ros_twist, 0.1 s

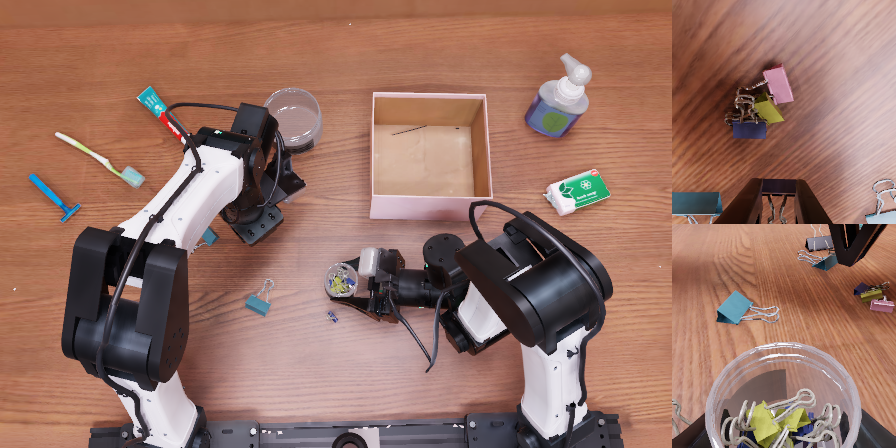R 235 21 31, 17 94 -30, 98 -18 -1, 50. L 323 163 52, -3 2 -100, -76 -65 1, 16. Camera 25 32 908, 33 0 -94, -3 -100 -1

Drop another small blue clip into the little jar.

right_twist: {linear: {x: 0.000, y: 0.000, z: 0.000}, angular: {x: 0.00, y: 0.00, z: 0.00}}
right_gripper: {position: 0.045}
left_twist: {linear: {x: -0.001, y: 0.001, z: -0.004}, angular: {x: 0.00, y: 0.00, z: 0.00}}
left_gripper: {position: 0.010}
